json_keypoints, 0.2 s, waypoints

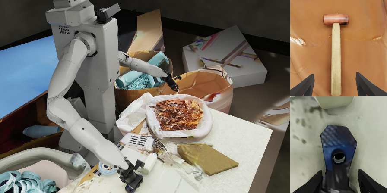R 520 -607 22, 8 34 -94, 96 -29 -2, 50. L 449 611 -126, 43 35 -83, 64 -77 0, 59. Camera 886 -1454 1222, -28 78 -56, 94 34 0
{"right": {"points": [510.3, -648.0, 134.2, 486.5, -596.6, 22.8, 553.4, -616.8, 21.1]}, "left": {"points": [397.4, 568.7, -25.7, 473.8, 580.7, -125.6, 423.5, 641.7, -125.5]}}

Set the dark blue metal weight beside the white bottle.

{"right": {"points": [508.8, -650.9, 126.4, 472.7, -596.1, 15.4, 562.7, -623.5, 12.5]}, "left": {"points": [397.5, 568.8, -25.6, 474.1, 580.5, -125.5, 423.4, 641.9, -125.5]}}
